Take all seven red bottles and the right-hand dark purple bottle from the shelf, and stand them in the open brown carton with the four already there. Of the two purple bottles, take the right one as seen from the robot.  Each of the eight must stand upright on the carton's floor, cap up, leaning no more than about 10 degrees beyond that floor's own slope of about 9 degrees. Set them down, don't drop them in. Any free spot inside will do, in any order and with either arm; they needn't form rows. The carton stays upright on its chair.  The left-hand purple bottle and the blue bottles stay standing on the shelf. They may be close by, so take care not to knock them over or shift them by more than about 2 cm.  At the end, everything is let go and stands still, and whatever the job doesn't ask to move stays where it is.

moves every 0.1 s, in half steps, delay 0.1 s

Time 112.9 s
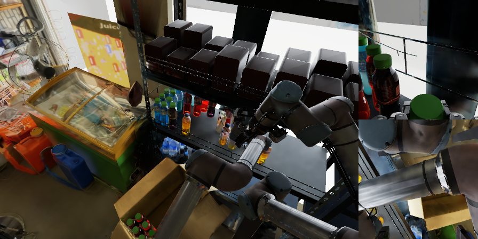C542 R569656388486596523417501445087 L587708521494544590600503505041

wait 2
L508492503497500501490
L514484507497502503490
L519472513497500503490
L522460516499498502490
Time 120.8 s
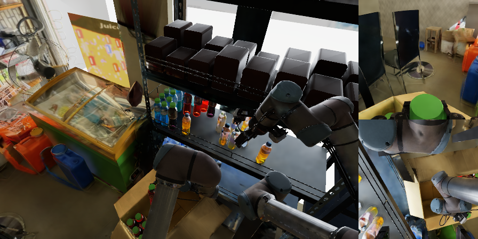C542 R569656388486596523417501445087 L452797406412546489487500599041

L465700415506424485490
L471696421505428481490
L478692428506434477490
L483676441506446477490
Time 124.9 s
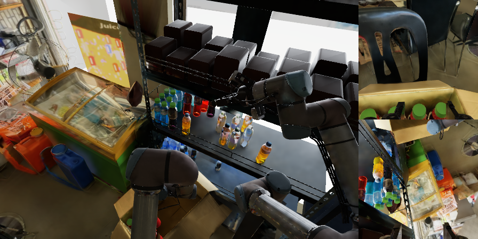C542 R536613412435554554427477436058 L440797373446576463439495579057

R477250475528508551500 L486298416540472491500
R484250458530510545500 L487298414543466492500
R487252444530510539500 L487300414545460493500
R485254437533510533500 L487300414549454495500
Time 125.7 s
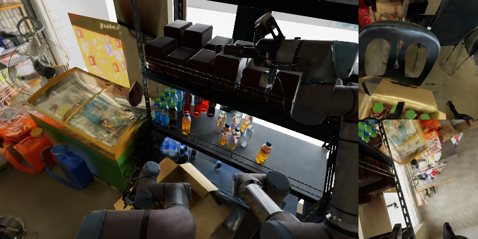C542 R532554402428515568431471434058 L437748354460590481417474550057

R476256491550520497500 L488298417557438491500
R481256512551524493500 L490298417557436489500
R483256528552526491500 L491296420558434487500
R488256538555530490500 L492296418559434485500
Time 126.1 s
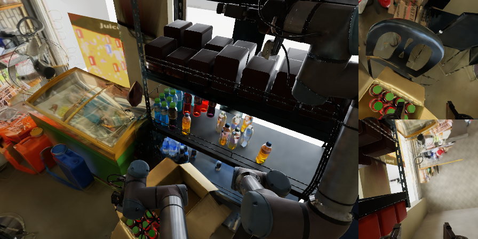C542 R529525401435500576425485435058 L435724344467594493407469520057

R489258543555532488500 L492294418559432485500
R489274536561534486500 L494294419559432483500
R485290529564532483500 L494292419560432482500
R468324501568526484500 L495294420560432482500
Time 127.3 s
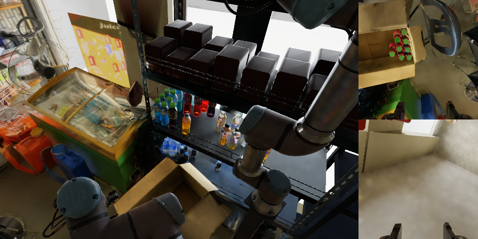C542 R503481383438452562422537450058 L433662320477591533419501441057

R361646355526454469500 L502484494505494498500
R375672371525456462500 L501492496
R388690382523458455500 L501496498
R408714402526462446500
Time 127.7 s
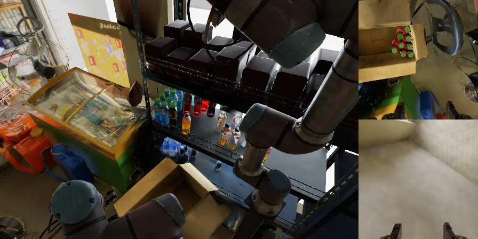C542 R487499365422455543437552442058 L433660319477591535421503439057

R432730424528466440500
R461742449535474434500
R481752465541480430500
R499754480550488429500
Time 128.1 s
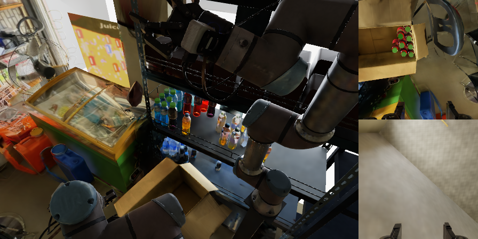C542 R479526356408472527461572443058 L433659319477591535421504439057

R512756490556494429500
R520754497563498434500
R525754501568500436500
R526750503569502440500
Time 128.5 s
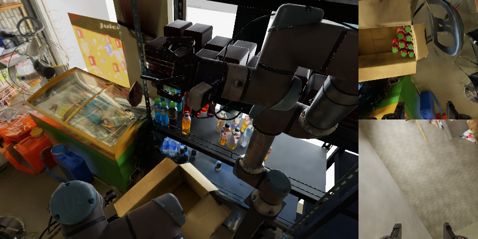C542 R480556354402494520486591462058 L433659319477591535421504439057

R528746506569502445500
R525732507567502450500
R525720507563502455500
R524710511559504460500
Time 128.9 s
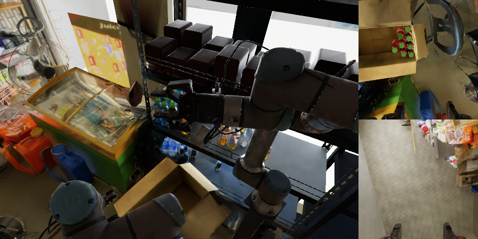C542 R482585354403510522508599489058 L433660319477591535421503439057

R522704515557504461500
R522698521556506463500
R521694529554506462500
R520694544554508462500
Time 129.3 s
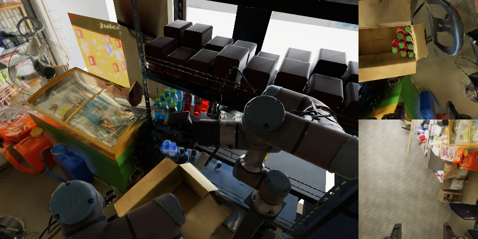C542 R485609356406520527524596512058 L433660319477591535421503439057

R520694556556512463500
R517692581554516462500
R514688601554522462500
R509680631551530461500
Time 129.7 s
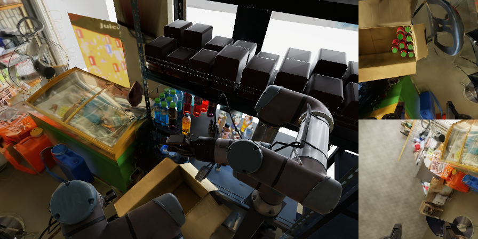C542 R487632363411527537539587531058 L433660319477591535421503439057

R507672654546536462500
R507658679539542463500
R507648696533548463500
R511636709526552463500
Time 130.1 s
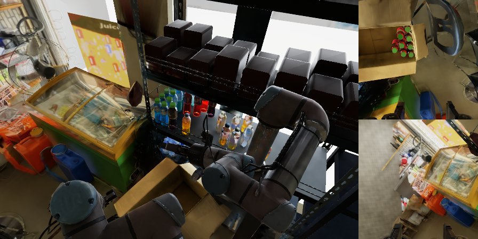C542 R487652382423531555557573538058 L433660319477591535421503439057

R516628717522554463500
R524624720521558461500
R531620722519560460500
R536618722518564451500
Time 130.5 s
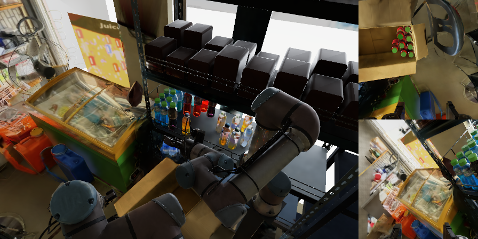C542 R489667407443535574575559529058 L433660319477591535421503439057

R539616723519566443500
R541608726514570439500
R540598728511574436500
R529584722506578438500
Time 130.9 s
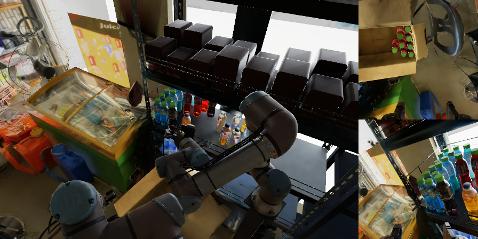C542 R493681434475539589592538510058 L433660319477591535421503439057

R521572715501578441500
R491548693498576446500
R462528673498574452500
R449512643497564463500
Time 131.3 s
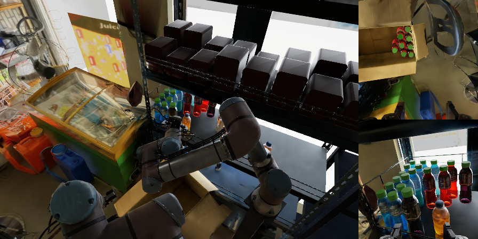C542 R494689459514540591597514479058 L433660319477591535421503439057

R445500620498556471500
R458496585498540482500
R474496554500526489500
R486498531500514496500
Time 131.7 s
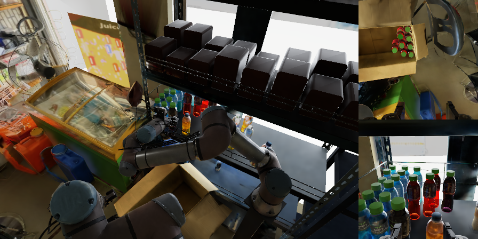C542 R488689472537538585591503459058 L433660319477591535421503439057

R494500515501506498500
R497500508
hold
hold
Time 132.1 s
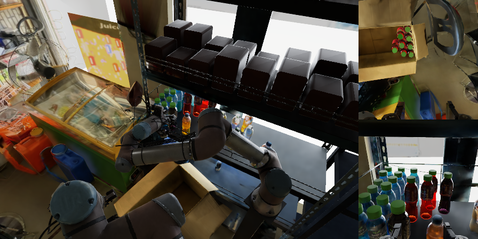C542 R487689474540537584590503456058 L433660319477591535421503439057

hold
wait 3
R504504518501500496500
R509508540502498490500
R517516581506500489500
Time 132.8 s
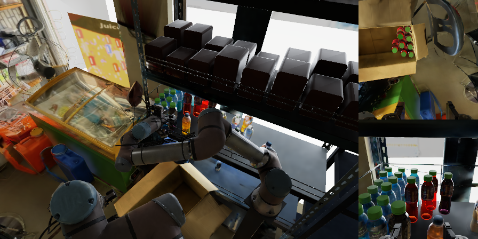C542 R487689475540537584590502456058 L433660319477591535421503439057

R526522614510500489500
R535528649514502490519
R542532675517502489519
R546530681516502491519
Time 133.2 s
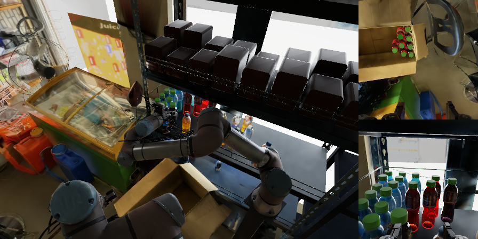C542 R490691489541531586590500456058 L433660319477591535421503439057

R549528680514504492519
R549524667511504493507
R552520655508504496500
R554514648503504499500
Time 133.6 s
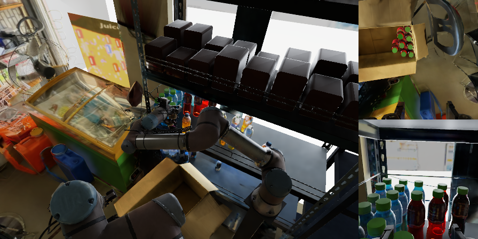C542 R496695510543525587589500455077 L433660319477591535421503439057

R558510645500506500500
R562506640495504502500
R563502636490504505500
R560504620489500507500
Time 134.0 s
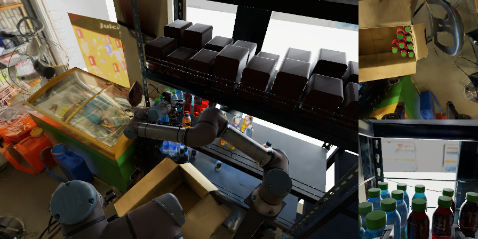C542 R503696527545526586589500454077 L433660319477591535421503439057

R557508606489498507500
R543508575492498505500
R527508548495498502500
R516506527
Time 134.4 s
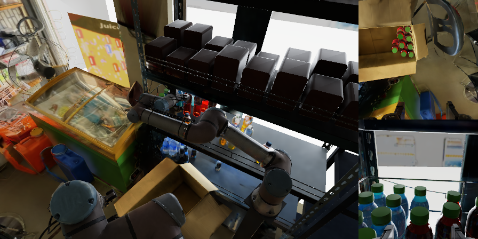C542 R509696539544530585589500454077 L433660319477591535421503439057

R508504514
R504502506
hold
hold
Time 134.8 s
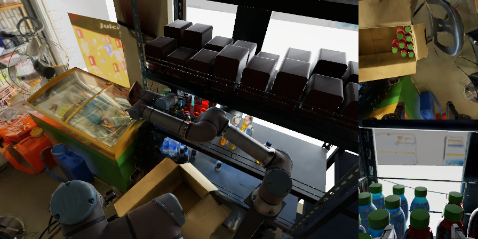C542 R510697541544531584589500454077 L433660319477591535421503439057

hold
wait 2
R505510508497500501500
R513518517
R524524534
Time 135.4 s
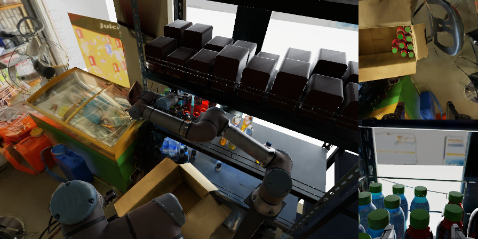C542 R510697541544532584589500454077 L433660319477591535421503439057

R533528550
R543530563
R551532570
R549534569
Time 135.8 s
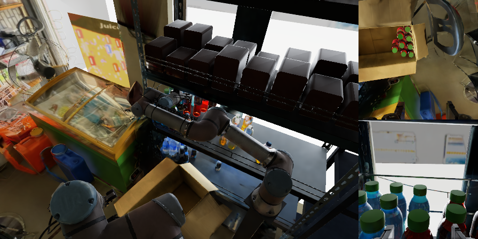C542 R514701547543532584589500454077 L433660319477591535421503439057

R544534565
R534530557503500503500
R524526549505500504500
R517518536505500504460
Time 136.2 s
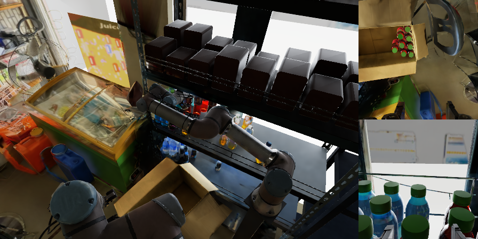C542 R519705555543532584589501454077 L433660319477591535421503439057

R509512522505500504460
R506506513503500503460
R502504507
R501502503500500500460
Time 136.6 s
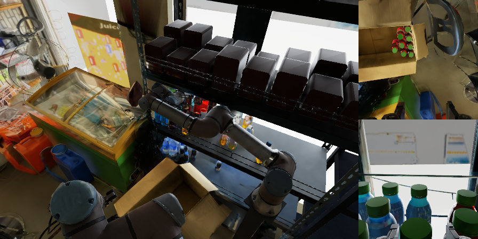C542 R520706558543531585589503454050 L433660319477591535421503439057

R502498501500500500460
R502498501500500500460
R500498500500500500460
R500498500500500500460
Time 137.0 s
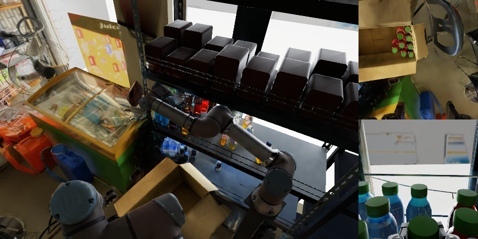C542 R521706558543531585589503454041 L433660319477591535421503439057

hold
hold
hold
hold
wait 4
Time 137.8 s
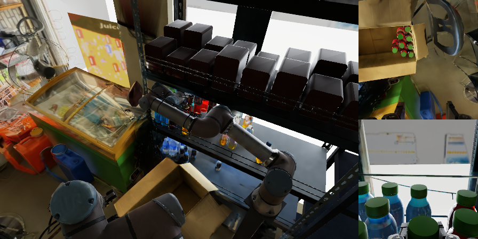C542 R521706558543531585589503454041 L433660319477591535421503439057

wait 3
R492492486499500497490
R484482473498500495490
R474468454498500493490
R466458441496500492490
R455444424498502495490
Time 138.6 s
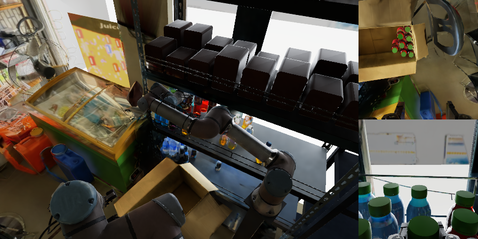C542 R518704554543531585589501454041 L433660319477591535421503439057

R448434410
R447434412
R447438417
R465452438498504499490
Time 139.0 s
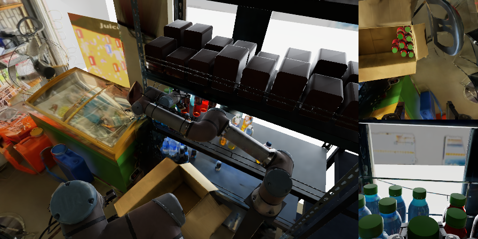C542 R512697544544531584589500454041 L433660319477591535421503439057

R484466458
R506484472498512499490
R524498481500518500490
R542508479498528499490
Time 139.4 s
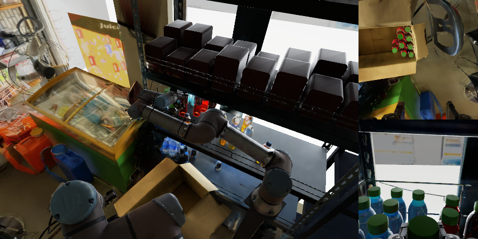C542 R511693539547532583587500451041 L433660319477591535421503439057

R554518475497534497490
R562524465496544499490
R567526456497552501490
R571524441497558503490
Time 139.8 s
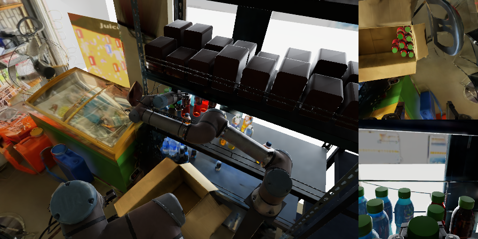C542 R517696536558533574579499439041 L433660319477591535421503439057

R571524428499564504490
R570526413500568500490
R568528401499568497490
R562528391501566492490
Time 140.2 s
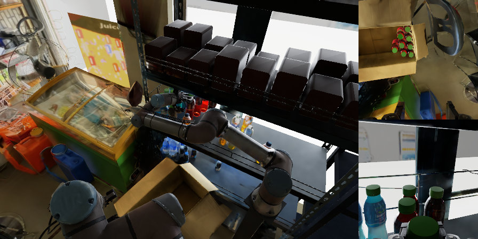C542 R525699527575534557560500420041 L433660319477591535421503439057

R554526383500562489490
R543520377501550485490
R532514373501540485490
R522510376501524485490
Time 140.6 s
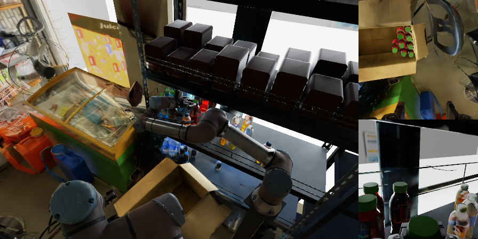C542 R531703513588531537540498408041 L433660319477591535421503439057

R516508380502510488490
R511506393500492494490
R509504405501478498490
R507502422499466502490
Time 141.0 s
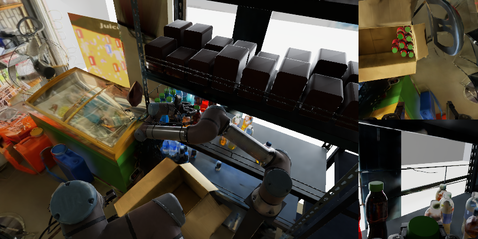C542 R532704500590527535537497407041 L433660319477591535421503439057

R504500437500458506490
R503498452500452506490
R501496462499448508490
R500494472500446506490
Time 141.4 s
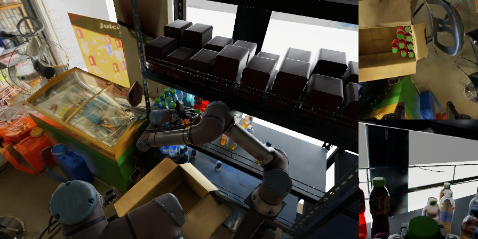C542 R532705493581529550553498415041 L433660319477591535421503439057

R499492478500442506490
R500488487501442503490
R500486494502442501490
R501474498501448498490
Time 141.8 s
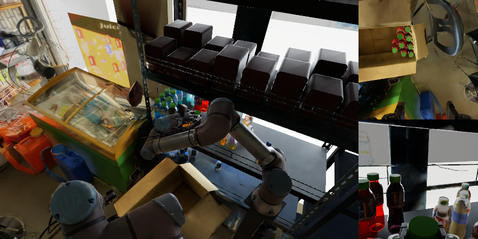C542 R531704491566531568572499430041 L433660319477591535421503439057

R501464498501454496490
R500434496504466495490
R497408490504476495490
R492386482504486495490
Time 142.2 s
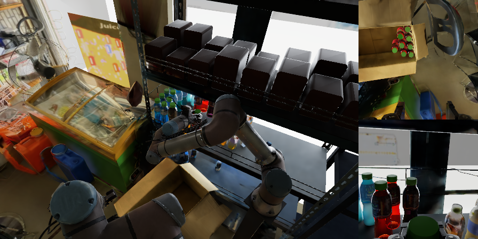C542 R531699490553529579583499444041 L433660319477591535421503439057

R484370475502492494490
R469376463497490497490
R456388452494486500490
R437414440491474501490
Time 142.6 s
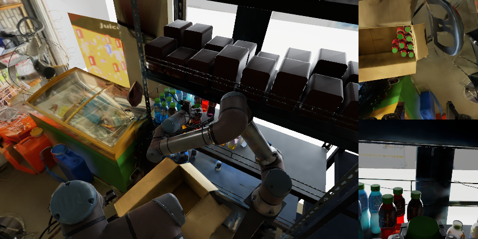C542 R528684487550528582586498448041 L433660319477591535421503439057

R423438431489462500490
R415470428492448499490
R410494426496436499490
R415522430498434499490
